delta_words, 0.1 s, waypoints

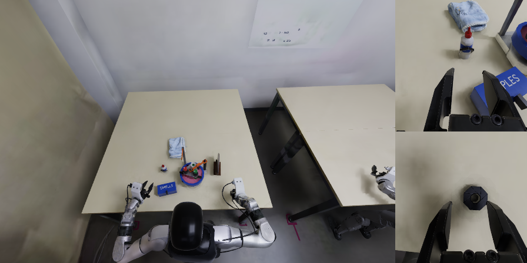R 217 1026 310, -8 84 54, 99 3 11, 41. L -305 940 342, 29 36 89, 95 -1 -31, 35. Camera 1072, -1 79 62, 100 2 0

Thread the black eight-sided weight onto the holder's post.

R right 9 down 6 near 6 tipnear 1 cw 3 tipright 1 close 1 L near 1 tipaway 0 open 1
